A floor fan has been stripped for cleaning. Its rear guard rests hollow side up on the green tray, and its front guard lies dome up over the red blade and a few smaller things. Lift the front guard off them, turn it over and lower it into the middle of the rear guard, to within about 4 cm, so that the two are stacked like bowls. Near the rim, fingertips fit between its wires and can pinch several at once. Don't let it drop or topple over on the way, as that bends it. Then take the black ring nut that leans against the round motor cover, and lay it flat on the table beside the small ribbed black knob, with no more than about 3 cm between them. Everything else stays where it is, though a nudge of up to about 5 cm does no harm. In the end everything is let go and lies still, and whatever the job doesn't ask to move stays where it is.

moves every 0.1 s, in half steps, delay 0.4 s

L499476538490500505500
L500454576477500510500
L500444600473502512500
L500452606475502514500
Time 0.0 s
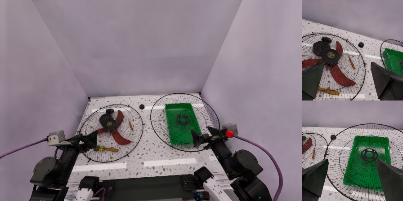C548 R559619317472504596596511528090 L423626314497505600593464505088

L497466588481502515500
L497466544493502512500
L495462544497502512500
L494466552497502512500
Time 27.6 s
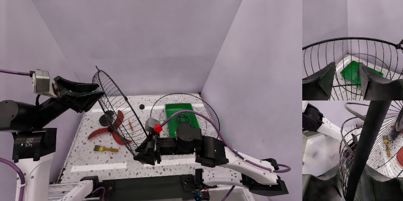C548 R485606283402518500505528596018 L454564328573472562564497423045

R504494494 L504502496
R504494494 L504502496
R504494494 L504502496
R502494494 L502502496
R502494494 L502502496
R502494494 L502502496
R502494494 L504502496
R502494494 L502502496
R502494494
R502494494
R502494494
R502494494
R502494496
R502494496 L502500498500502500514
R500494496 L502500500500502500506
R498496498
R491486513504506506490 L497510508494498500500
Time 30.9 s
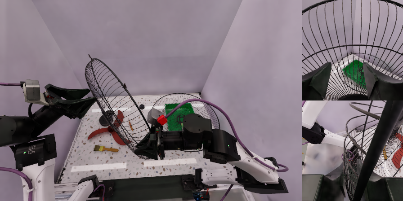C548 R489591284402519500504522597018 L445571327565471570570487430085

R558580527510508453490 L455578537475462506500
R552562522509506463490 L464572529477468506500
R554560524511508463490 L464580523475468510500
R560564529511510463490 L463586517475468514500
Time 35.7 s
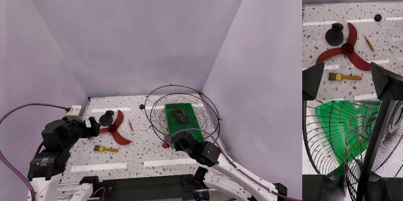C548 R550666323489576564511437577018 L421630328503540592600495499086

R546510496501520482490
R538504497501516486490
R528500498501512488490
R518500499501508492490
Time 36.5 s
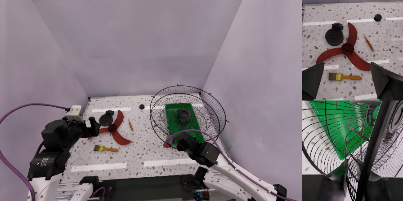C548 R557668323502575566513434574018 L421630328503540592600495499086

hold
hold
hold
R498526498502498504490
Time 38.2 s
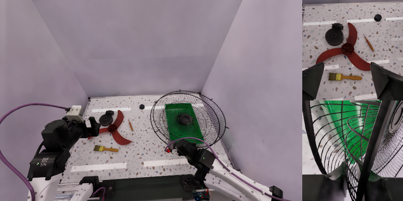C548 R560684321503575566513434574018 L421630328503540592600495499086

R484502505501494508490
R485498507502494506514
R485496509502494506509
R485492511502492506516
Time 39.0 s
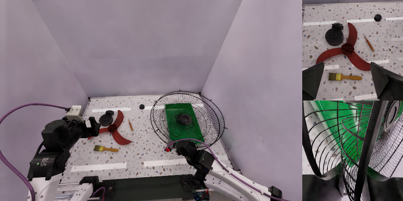C548 R559682324501569573516428567029 L421630328503540592600495499086

R477514490485488507500
R477516490485488507500
R477514490485488507500
R477514490485488507500
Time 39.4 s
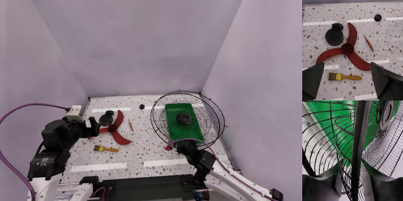C548 R560682325503568573516427567033 L421630328503540592600495499086

R479514490485488509500
R481514488487488509500
R483514489489490507500
R485512489492492505500
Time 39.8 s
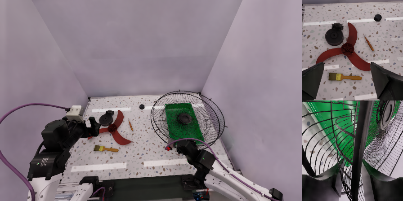C548 R560682325502569572515428568033 L421630328503540592600495499086

R489510491494494504500
R495508492494496502500
R498506494
R502504494
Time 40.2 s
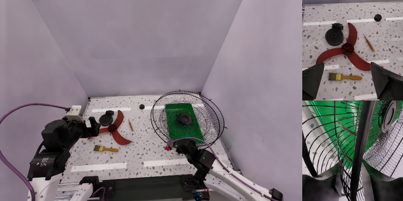C548 R558682325499571571515430570033 L421630328503540592600495499086

R504502496
R504502498
R504502498
R504502498
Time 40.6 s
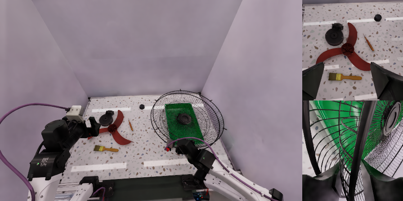C548 R557683324497572569515432572033 L421630328503540592600495499086

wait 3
R503492490 L496502530492502503500
R503482482 L491504560486504505500
R504472474 L488504583479506508500
R509460465502506502500 L485526597471506510500
R514454455502508500500 L485534591471508510500
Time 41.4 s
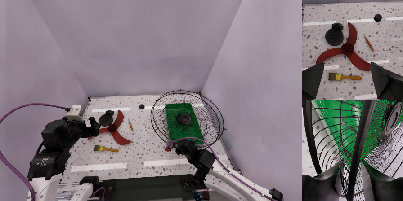C548 R558683324497573568514433573033 L421630328503540592600495499086

R518450449502510500500 L484532581475510510500
R524448446502514498500 L485526571479510508500
R532450446502518496500 L485528571481510509500
R536450449502520494500 L488542571477512506500
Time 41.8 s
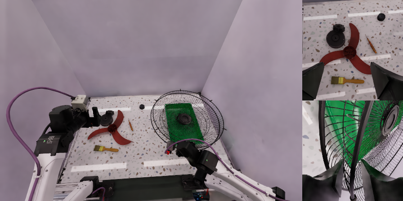C548 R556678319493573568511433573033 L419633344503552585600498498086

R539460465498526498500 L489554569475512506500
R542466481496534504500 L487558567476512504500
R540466495493540512500 L485558565478512504500
R530476500497530510500 L491540539484510503500
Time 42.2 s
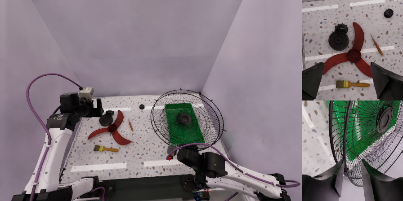C548 R554669310489573567510434574033 L417636357503560580600501496086

R518490499493526512500 L491544535484510503500
R510506495491524513500 L491548535484512501500
R508508495487528519500 L488556551482512501500
R504506494491522517500 L491552537484510501500
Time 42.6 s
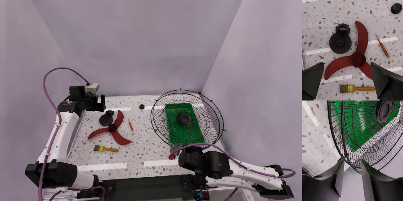C548 R558662308493574567524436573033 L414645370503569573600503492086

R498506496490520521500 L494562532480510500500
R492508495490520525500 L494562530482512501500
R492508497490524529500 L491564541482512501500
R488504499494518526500 L492556529484510499500
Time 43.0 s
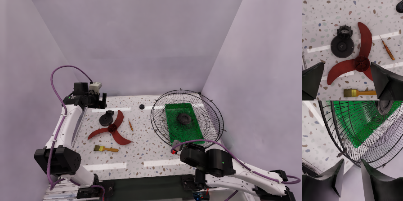C548 R560662308497576564535440572033 L412652378504572569599504490086

R482504501496518528500 L492566523482510499500
R480502502496518532500 L492568521482510499500
R481502507495524536500 L490572531482512499500
R483500507498520530500 L492560521484510497500
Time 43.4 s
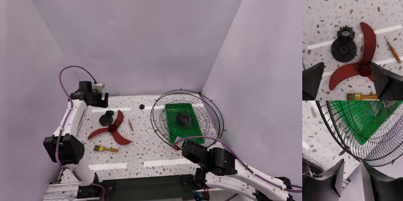C548 R561662307496579562546446571033 L410660385505577564599504487086

R477500508500516532500 L491572515482510497500
R475500508499516534500 L493574512482510497500
R475498512499520538500 L490578523482512497500
R479500510500518530500 L495564516484510497500
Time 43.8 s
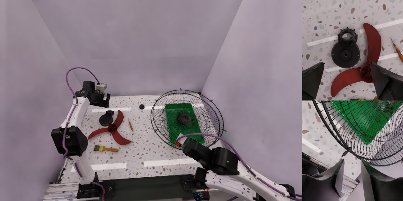C548 R561662308494579561558453566033 L408670390506581559599504484086

R477500512502516530500 L495574510482510497500
R475498514504516532500 L494576502480510494500
R477496518503520536500 L491582511482512495500
R481500517502516530500 L494568506484510495500
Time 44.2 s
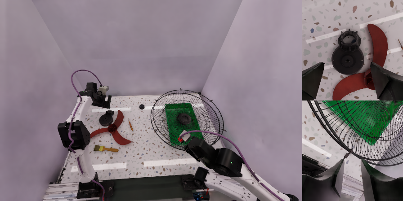C548 R560662309489578562570462561033 L406681395507585553598503481086

R478498522505518535500 L499550490486508495500
R476494526509520541500 L505520482490506495500
R479488535514524547500 L507500485494506496500
R481486541516526549500 L507500485494506496500
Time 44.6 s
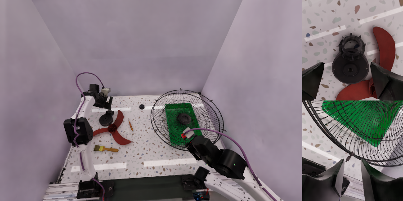C548 R560660310486576564578469554033 L405690399508587549598502479086

R483480545520524548500 L507500487494506496500
R481476545523518544500 L505500486494504496500
R479478540521512538500 L503498490
R481478535520508530500 L500498494
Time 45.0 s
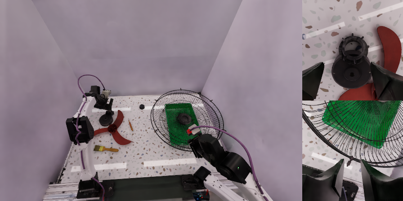C548 R561658313483569570589480541033 L405693398509588546598501478086

R484482531518506525500
R486484529516504521500
R490488527517506519500
R492488527515506519500
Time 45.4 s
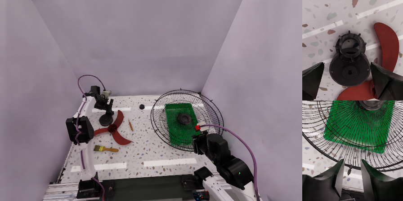C548 R561653317481558579595492529033 L406693396512589544597499476086

R492488527515504519500
R492490525513504517500
R488494521509500513500
R483498517507496509500
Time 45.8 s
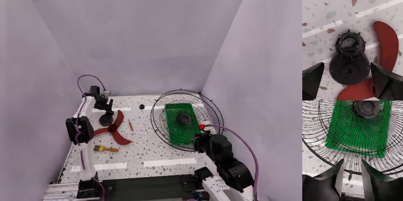C548 R562651319481552583597496525033 L405693396512589544597499476086

R485500517505496508500
R485502515506496506500
R489502515506498506500
R489502513504498506500
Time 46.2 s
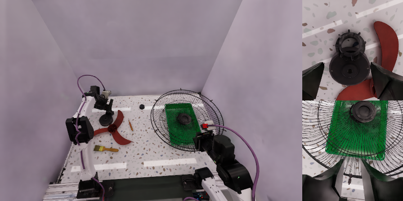C548 R563650320482549585598498521033 L405693396512589544597499476086

R493496510504498504500
R496494506
R498498502
hold
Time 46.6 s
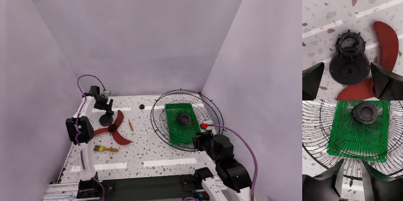C548 R561650322480548585597500523033 L405693396512589544597499476086

R502504500
R502504500
R502504498
R502504500
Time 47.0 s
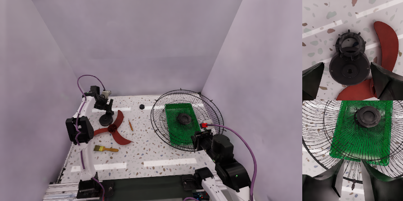C548 R560649322478546586597501524033 L405693396512589544597499476086

R502504500
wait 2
L508524507496504502500
L515548511492508503500
L517568517490510503500
L517580513488508503500
L518566505490508503500
L515548507494506504500
L511532513500504504500
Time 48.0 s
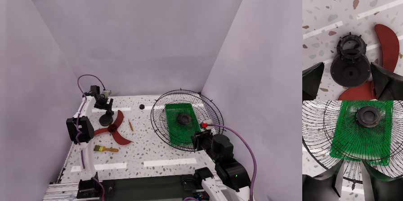C548 R560649322478546586597501524033 L405695399512589544597499476086

L509530517
L509530513
L509530509
L511528509
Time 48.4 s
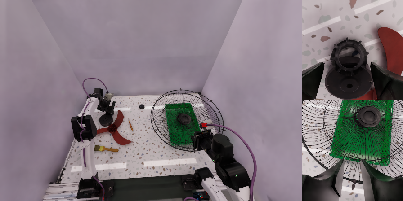C548 R560649322478546586597501524033 L407704399513591539597498474086

L511526511
L511528511
L511530511
L510526507
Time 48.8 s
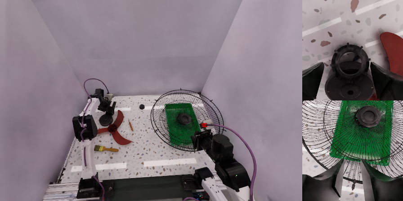C548 R560650322478546586597501524033 L407707401513591540597498474086

L510520505
L508514503
L508510503
L508510501
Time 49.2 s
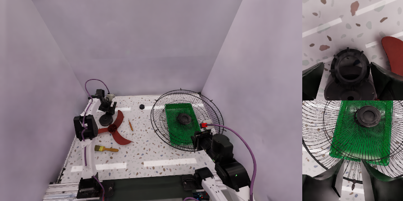C548 R561650322478546586597501524033 L407709402513591540596498474086

L508510501
L506510498
L502508498
L498504498
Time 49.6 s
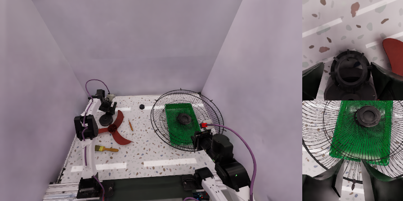C548 R561650322478547586597501524033 L408710402512591540596499473086

L498504498
hold
hold
hold
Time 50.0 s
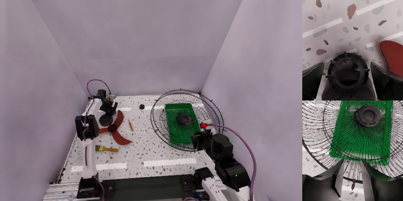C548 R561650322478547586597501524033 L409710403512591540596499473086

L498500498500500500460
L498502498500500500460
L498502498498500500460
L498502498498500500460
L498502496498500500460
L498500498498500500460
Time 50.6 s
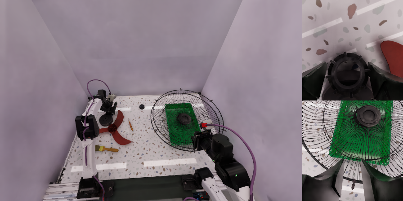C548 R561650322478547586597501524033 L409710403512591540596499473068

L502468498508508495490
L508436499517516489490
L526418502525522484490
L544398503534526481490
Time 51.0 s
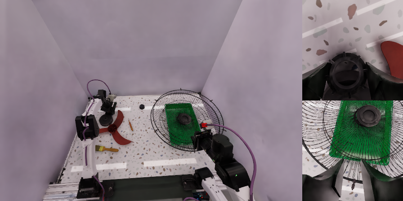C548 R561650322478547586597501524033 L409711403512591540596499472068

L565392515540526481490
L584390527546526479490
L574402534541522485490
L590422533539522485490
L600438532535522485490
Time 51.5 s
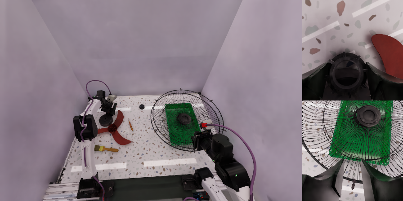C548 R561650322478547586597501524033 L413706400522587544593494464068

L604446524533520485490
L610442527535518485490
L610434529537516483490
L612428531538516481490
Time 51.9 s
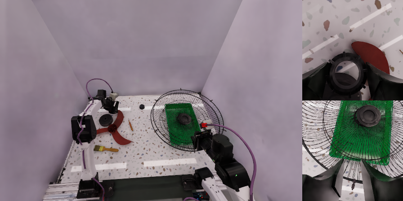C548 R561650322478547586597501524033 L424704403531581551589494455068

L612424535540514481490
L612426533538514481490
L610430529538514481490
L610436529536514479490
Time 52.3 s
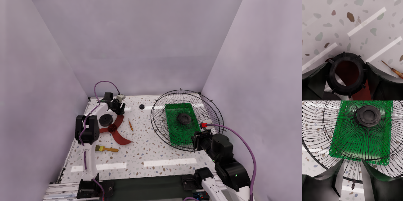C548 R561650322478547586597501524033 L439705404538575554585495448068

L608444528536514479490
L586444525532512480490
L577464522527512482490
L565486517523510484490
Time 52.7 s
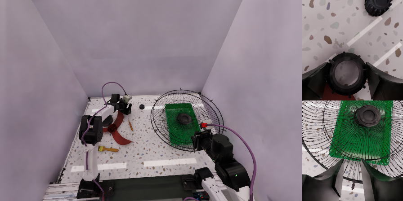C548 R561650322478547586597501524033 L454705406545567559581496442068

L551494514519508485490
L541514509513506489490
L534524505509506491490
L526524502507504490490
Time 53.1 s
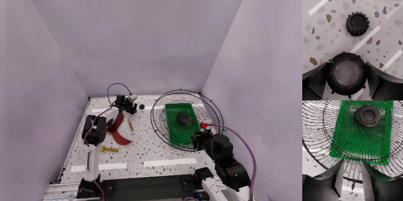C548 R561650322478547586597501524033 L463703409551558563578499438068

L524518500507504490490
L524512500507504490490
L524500502507504490490
L522500502507504492490
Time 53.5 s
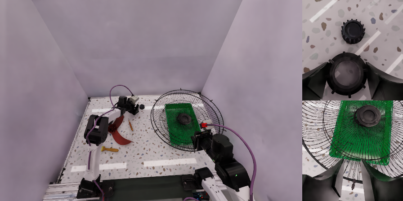C548 R561650322478547586597501524033 L466707410552556564578500437068

L520502500505504492490
L518508497505504492490
L518510497503504492490
L518506495502504494490
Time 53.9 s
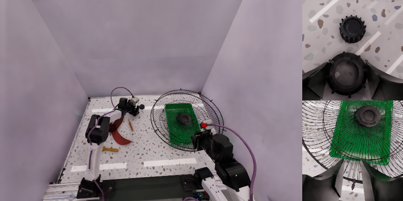C548 R561650322478547586597501524033 L466710410553555565578500437068

L518502495502504494490
L517502493500504494490
L517502493500504494490
L517502493500504494490
